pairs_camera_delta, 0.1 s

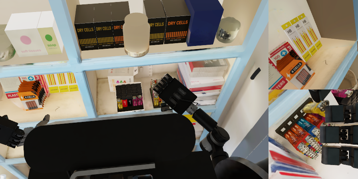R 129 47 1045, 6 18 98, 16 97 -19, 9, tips -111 -72 126, -92 -89 117, -64 -102 117, -42 -121 111. L -487 121 944, -5 -51 86, 100 -8 1, 114, tips -112 41 144, -161 174 130, -136 196 129, -109 216 122. Camera 950, -2 -63 -78

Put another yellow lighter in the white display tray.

R: position x=-20 y=+3 z=-6 rotation rx=-0.6 ry=+0.3 rz=-0.2 grip=-1 thumb thumb_x=+0 thumb_y=+0 thumb_z=+0 index index_x=+0 index_y=+0 index_z=+0 middle middle_x=+0 middle_y=+0 middle_z=+0 | L: position x=+0 y=+0 z=+0 rotation rx=-0.1 ry=+0.0 rz=+0.0 thumb thumb_x=+0 thumb_y=+0 thumb_z=+0 index index_x=+0 index_y=+0 index_z=+0 middle middle_x=+0 middle_y=+0 middle_z=+0 ring ring_x=+1 ring_y=-1 ring_z=+0
